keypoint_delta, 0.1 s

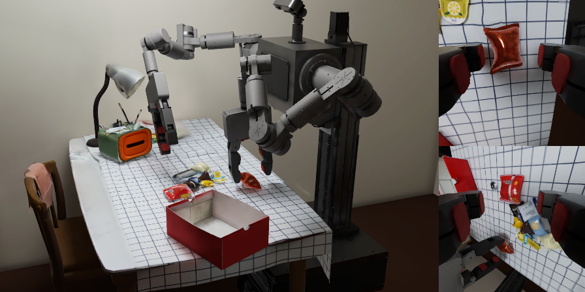R -199 692 1894, 23 81 -55, -30 59 75, 106. L 125 793 1856, 10 98 16, 96 -13 24, 106. Camera 851, 0 34 94, 100 0 0

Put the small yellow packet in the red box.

R500500500 L500500500500500500500500500
